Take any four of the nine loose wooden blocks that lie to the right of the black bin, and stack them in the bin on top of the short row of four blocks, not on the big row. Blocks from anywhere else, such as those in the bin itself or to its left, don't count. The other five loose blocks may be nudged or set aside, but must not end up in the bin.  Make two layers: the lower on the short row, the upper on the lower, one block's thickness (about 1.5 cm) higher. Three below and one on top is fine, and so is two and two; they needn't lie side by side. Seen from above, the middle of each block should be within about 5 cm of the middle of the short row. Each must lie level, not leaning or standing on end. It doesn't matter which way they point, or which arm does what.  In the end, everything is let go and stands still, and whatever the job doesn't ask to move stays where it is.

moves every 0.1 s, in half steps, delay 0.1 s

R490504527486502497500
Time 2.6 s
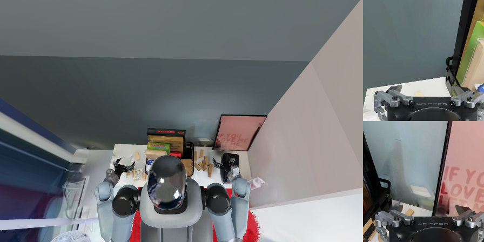C560 R567806352477556580596498529104e563770205 L403808346519557580597500477104e419772202

R480510554469502492500
R476492550483498493500e754372565
R467526519467498490500e765322614
R457534513459498489500e732322681
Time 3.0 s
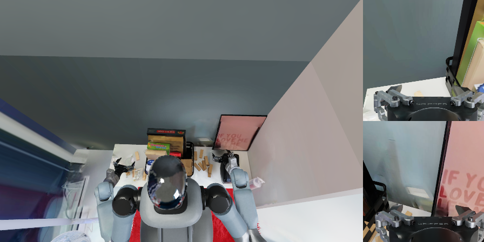C560 R565806361481565573597499526104e592759217 L403808346519557580597500477104e419772202

R454526503457498487500e676342707
R457522493457500487500e620372710
R459516485459500487500e573390699
R461512483463500487500e540394687
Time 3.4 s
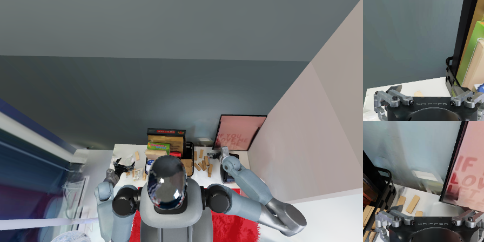C560 R557811360485584552597502524104e623731251 L403808346519557580597500477104e419772202

R462510477467500488500
R464512469467502488500
R465512467469502490500
R472508474475500490500
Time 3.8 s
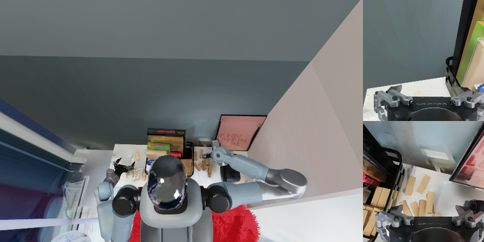C560 R548814353492596528597502523104e626711286 L403808346519557580597500477104e419772202

R478508478479500494500e461436591
R489504491490500497500
R494504494492502497500
R489506487490502497500
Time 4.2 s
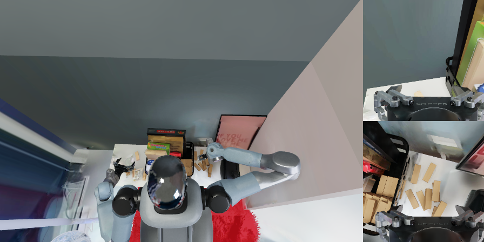C560 R543815348496599515597501523104e619699303 L403808346519557580597500477104e419772202

R489504491490500495500
R491504493492502497500e475472536
R494502496494502498500
R495502492494500498500
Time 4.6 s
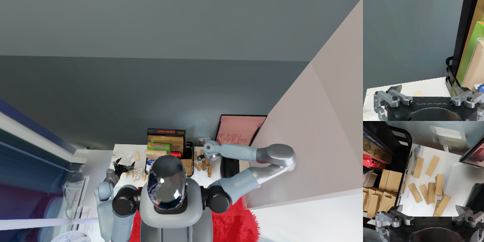C560 R541816346498600508598500522104e615694310 L403808346519557580597500477104e419772202

R494502494494500498500
R492502495494500498500e478480528
R494504496496500498500e480482524
hold
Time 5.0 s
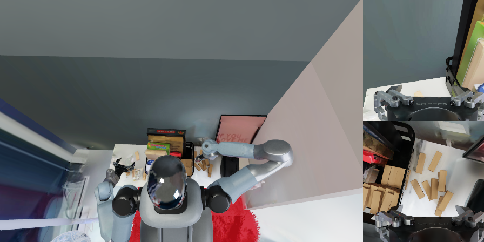C560 R539816344499600504598501522104e612691314 L403808346519557580597500477104e419772202

hold
hold
hold
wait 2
R516524493502508498460
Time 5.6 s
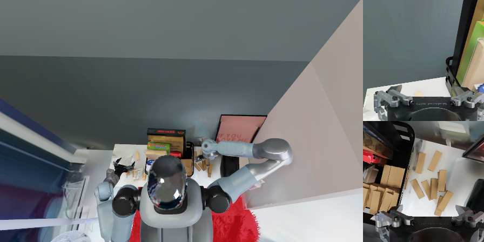C560 R539816344499600503598500522104e611691315 L403808346519557580597500477104e419772202

R529550486506516498460
R538564473506518496460
R522542474502512498461
R520542476504514498473
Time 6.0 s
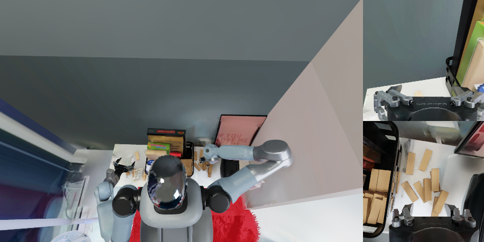C560 R545825343502600508599498511058e613696315 L403808346519557580597500477104e419772202

R527554482510520495485
R530560470506520496500
R524552474508520495500
R521542480510522495500
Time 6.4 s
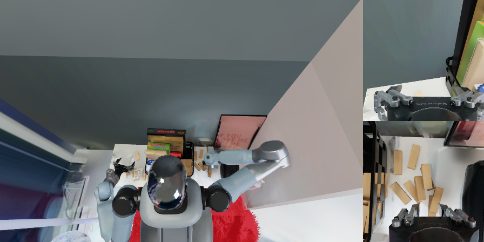C560 R550835341506599515600495497037e613702317 L403808346519557580597500477104e419772202

R514536479506520496500
R507522485502512498500
R504516494504508498500
R506516500506510498500
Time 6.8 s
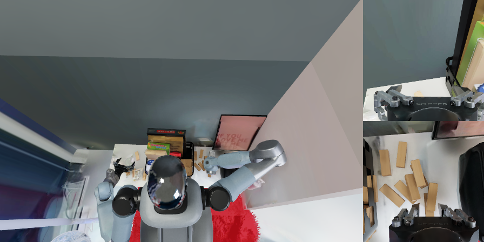C560 R552841338510598518598493484037e612707320 L403808346519557580597500477104e419772202

R506516494504510498500
R506512498504508498500
R504512498504506498500
R504512500504508498500
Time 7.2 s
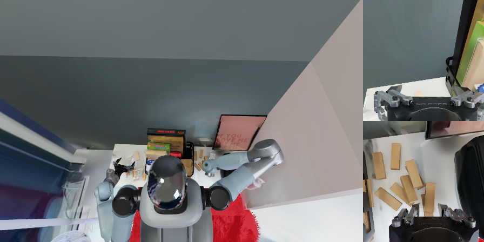C560 R554844337513597521597492477037e611710322 L403808346519557580597500477104e419772202

R502512498504508500500e500520502
R502510498504506500500e502518500
R502506498
hold
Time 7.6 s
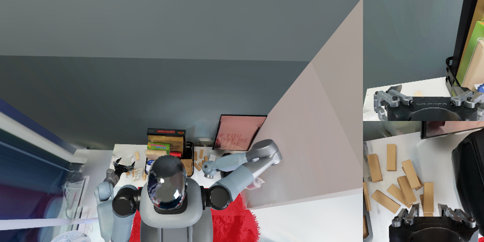C560 R554846336515596522596492473037e611714323 L403808346519557580597500477104e419772202

hold
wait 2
R505524512
R511550519
R515552519
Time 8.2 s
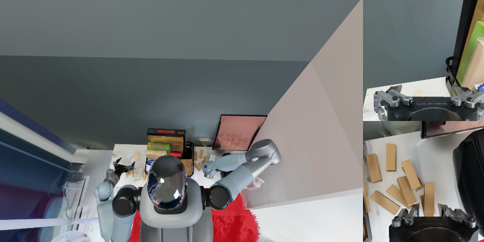C560 R555849338515596523596492473037e610715324 L403808346519557580597500477104e419772202

R513542513
R505528510
R502518506
R500508502500500500479
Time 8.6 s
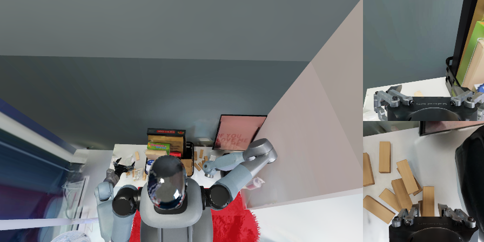C560 R557857340515596523596491473037e608719327 L403808346519557580597500477104e419772202

R500504500500500500479
R498502500500500500486
R500500500500500500494
R500500500500500500494
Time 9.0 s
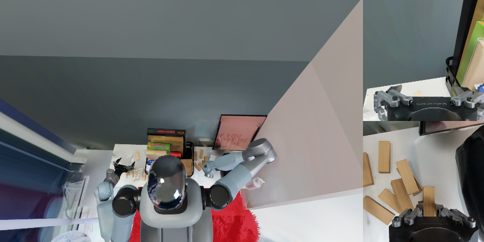C560 R557857340515596523596491473023e608719327 L403808346519557580597500477104e419772202

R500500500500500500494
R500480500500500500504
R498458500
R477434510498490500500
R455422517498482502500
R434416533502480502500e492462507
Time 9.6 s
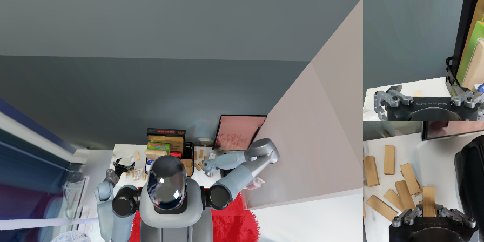C560 R555849341515596522597491477023e609714326 L403808346519557580597500477104e419772202

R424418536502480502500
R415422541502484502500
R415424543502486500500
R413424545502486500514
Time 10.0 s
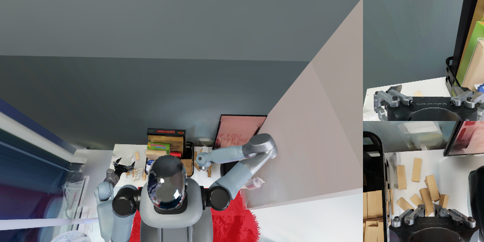C560 R540833348512597523599491488017e605708330 L403808346519557580597500477104e419772202

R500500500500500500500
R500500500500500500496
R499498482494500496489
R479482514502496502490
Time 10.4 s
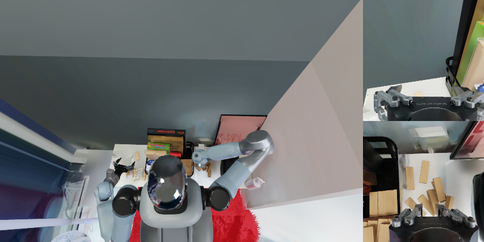C560 R535829350512597523599490490023e601706333 L403808346519557580597500477104e419772202

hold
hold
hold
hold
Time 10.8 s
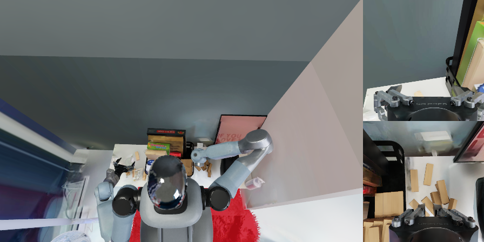C560 R534828351511597523599491491016e601705334 L403808346519557580597500477104e419772202

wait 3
R519520507502494500520
R539542515506490500520
R543542507502494498514
R538540501502492498500
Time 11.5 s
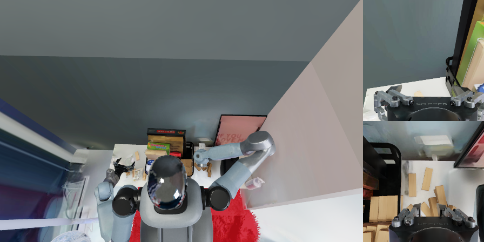C560 R538832353509596526600491496034e603706331 L403808346519557580597500477104e419772202

R535540509504490500500
R538542501502492500500
R528528502
R522524498502494498500
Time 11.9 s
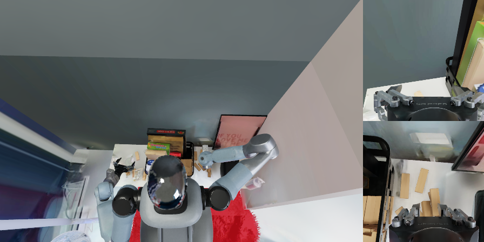C560 R544839355507595530600492502035e606708328 L403808346519557580597500477104e419772202

R516524503504492498500
R518524499502492500500
R516518499502494500500e511510487
R516516499
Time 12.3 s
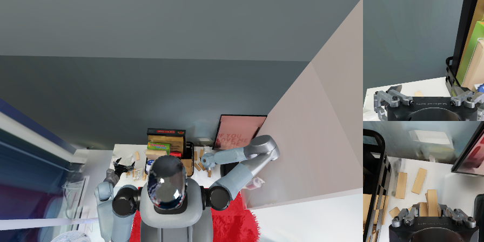C560 R546842356505594533599492507035e607709327 L403808346519557580597500477104e419772202

R510514497500496500500
R510514499502494500500
R512514497
R510514497500496498500
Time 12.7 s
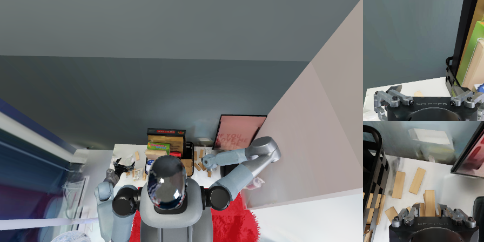C560 R548845357504594534599492510035e609710326 L403808346519557580597500477104e419772202

R506508500
R506506498
R502504498
R502504496
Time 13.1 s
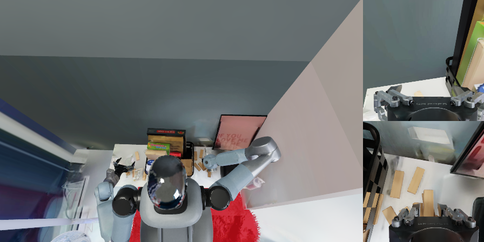C560 R549846357504594534599491512035e609710326 L403808346519557580597500477104e419772202

R502502496
R502502496
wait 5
R503526512
R504552522
R506552526502502500500
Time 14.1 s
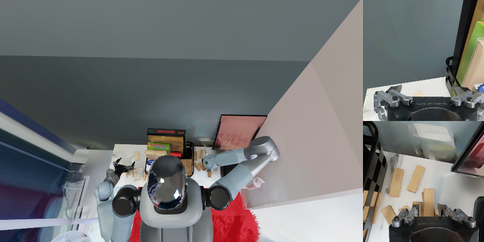C560 R549849357504594534599491512035e607712327 L403808346519557580597500477104e419772202

R504540522
R501526516
R501516512
R499508508500500502481
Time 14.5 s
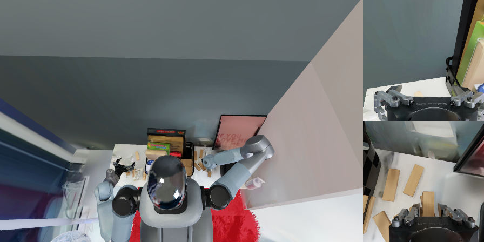C560 R550857360505594534599491512035e604717331 L403808346519557580597500477104e419772202

R496502506500500502481
R498498506500500500486
R498498504500500500494
R498498506502502500494
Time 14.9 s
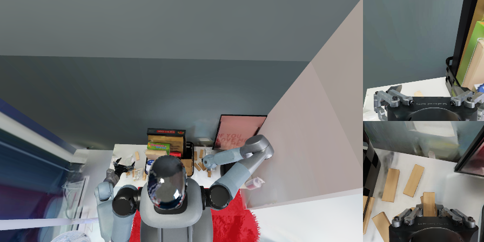C560 R550858361504594534599491512023e604717331 L403808346519557580597500477104e419772202

R498498506502502500494
R500480502500500500504
R500460500
R488432499500502500500
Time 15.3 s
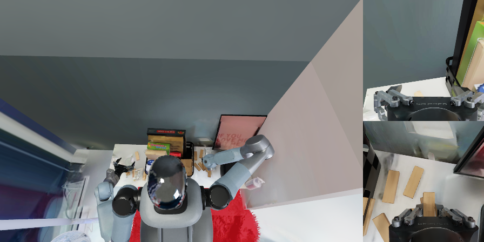C560 R550855361505594534599491511023e605716331 L403808346519557580597500477104e419772202

R475418494500506502500
R447412492502508502500e507476489
R431414487502510502500e489486511
R412422483502510504500
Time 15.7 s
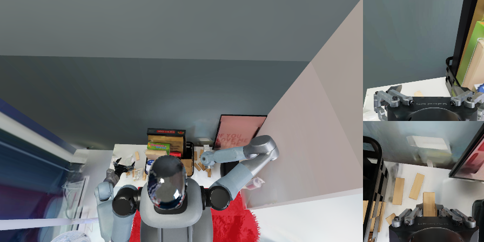C560 R545840360508594534599490505023e606710329 L403808346519557580597500477104e419772202

R410428483502512502500
R406432481500512502500
R406434481500512502500
R443460488
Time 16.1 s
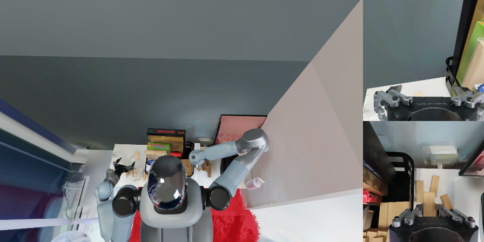C560 R528826356511594533599490495023e597708337 L403808346519557580597500477104e419772202

R478486496
R500500496
R500500496
hold
hold
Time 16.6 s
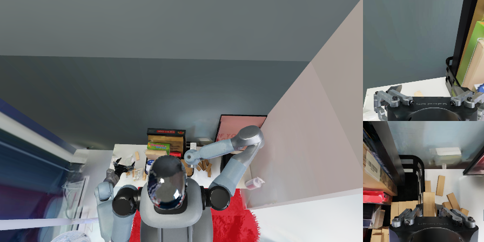C560 R523823355511594533599491494023e592708342 L403808346519557580597500477104e419772202

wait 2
R472510502
R442518504
R436520509
R455538509
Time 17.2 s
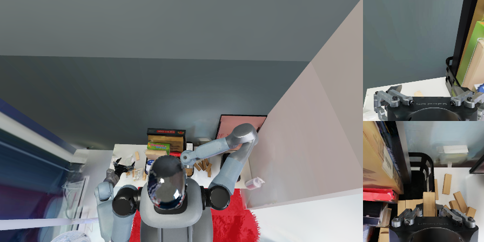C560 R516825355510594533599491494023e585711347 L403808346519557580597500477104e419772202

R467558509
R476560506
R492564503
R502572504
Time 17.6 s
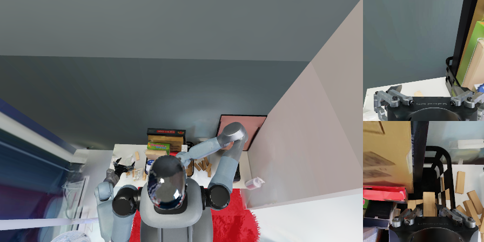C560 R508835356510594533599492494023e576718352 L403808346519557580597500477104e419772202

R508572501
R506560502
R506548504e480518506
R506538504e482512505
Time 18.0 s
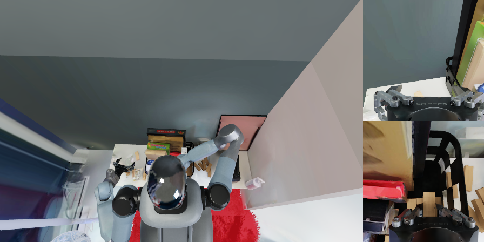C560 R508847356510594533599492494023e572726353 L403808346519557580597500477104e419772202

R506530506
R504522504
R504518502
R502516504
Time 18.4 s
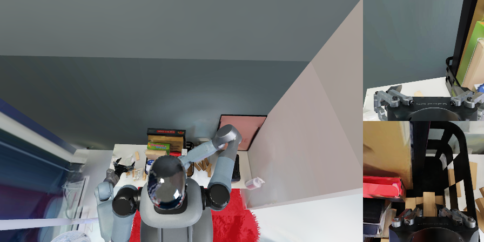C560 R509852356510594533599491494023e570728354 L403808346519557580597500477104e419772202

R502516504
R502516504
R504512502
R504512502
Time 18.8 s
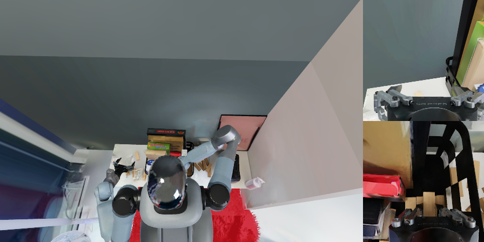C560 R509855356510594533599491494023e569730354 L403808346519557580597500477104e419772202

R502512504
R502510504502498500514e490498505
R502506504502498500509e490494505
R504500506500500498506
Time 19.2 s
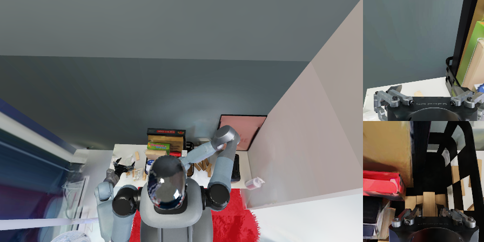C560 R509857355510594533599492494028e568731354 L403808346519557580597500477104e419772202

R502498506
R501498508
R500500506
R500500506
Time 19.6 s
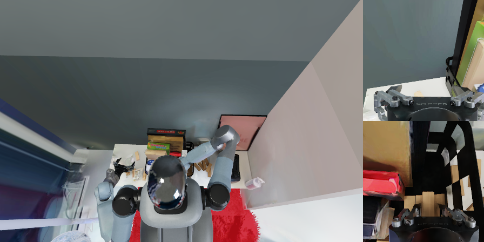C560 R509857355510594533599491494032e568730354 L403808346519557580597500477104e419772202

hold
hold
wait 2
R500476500
R500450500
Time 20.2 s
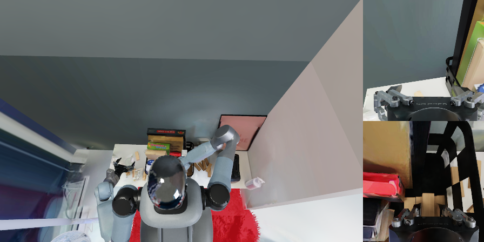C560 R509856356511594533599491494032e568729354 L403808346519557580597500477104e419772202

R496414498
R494390496
R511384491
R531390486e574434464
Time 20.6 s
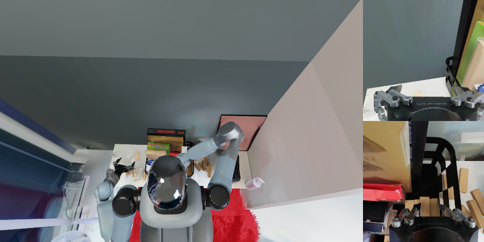C560 R510839356511594533599490493032e573718353 L403808346519557580597500477104e419772202

R552428494498502504505e589454451
R557460508498504506505
R569476513498508504500
R540486505
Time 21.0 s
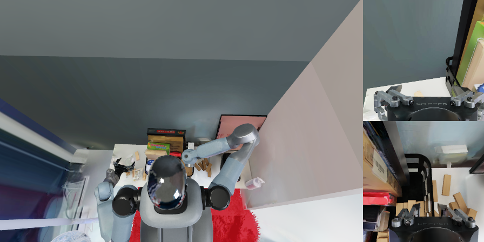C560 R520826357510594532599493491036e589709344 L403808346519557580597500477104e419772202

R535504517496508504500
R544518531494510506500
R562524545494516506500e564522445
R540516529496512504500e543526461
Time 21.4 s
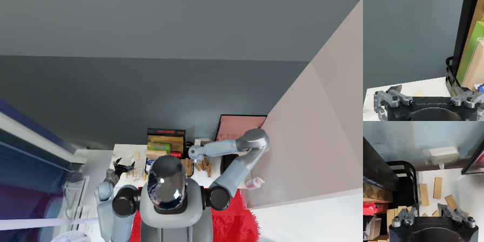C560 R529827361508595529599496486036e599708336 L403808346519557580597500477104e419772202

R528534522498508504500
R524552520496506504500
R536564519496508502500
R527546514498506500500
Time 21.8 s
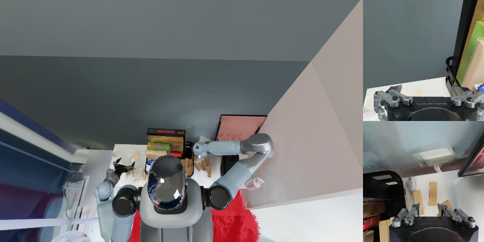C560 R535834367506596527598499481036e604713331 L403808346519557580597500477104e419772202

R518542503
R508540501498502502500e504532498
R508540499e504534498
R506532502
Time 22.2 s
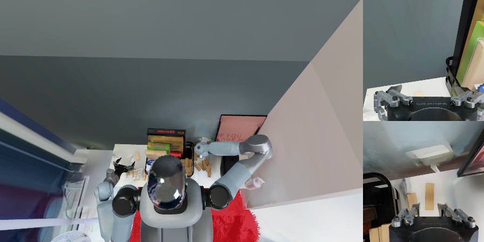C560 R538842369506596526598499479036e604717331 L403808346519557580597500477104e419772202

R504526502498502500500
R502522500
R502518500
R502516498
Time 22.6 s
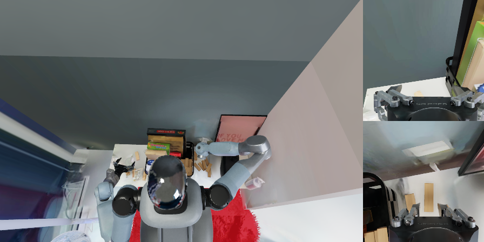C560 R538847369506597525598499478036e604720332 L403808346519557580597500477104e419772202

R504514500
R504516498
R504516498500502500500
R504512496
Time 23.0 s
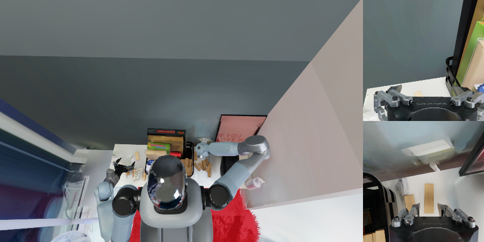C560 R539849370506597525597500477036e604721332 L403808346519557580597500477104e419772202

R502506496
R502504496
R502504496
R502504496
R502504496
hold
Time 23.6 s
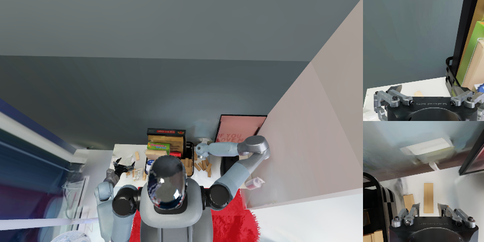C560 R539850370506597525597500477036e603722333 L403808346519557580597500477104e419772202

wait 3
R503526510
R505552518
R509554515
R509544511
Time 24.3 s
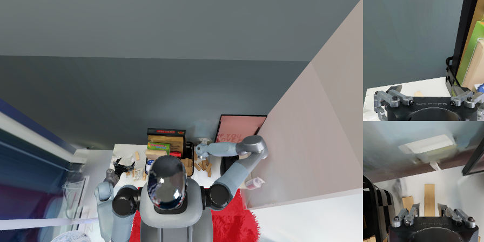C560 R539856371506597525597500477036e602725334 L403808346519557580597500477104e419772202

R505528510
R502518506e483496517
R500508504500500500480e487490513
R500500506500500500480
